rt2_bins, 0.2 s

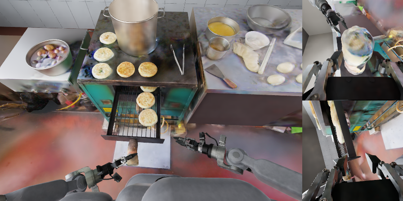R 299 -71 139, 35 84 -42, -16 -39 -91, 49. L 212 155 136, 50 -84 -23, 0 27 -96, 57. Camera 107 63 948, 48 2 -88, 4 -100 0

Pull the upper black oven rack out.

0 128 128 128 128 128 128 112 126 128 128 127 129 128 9
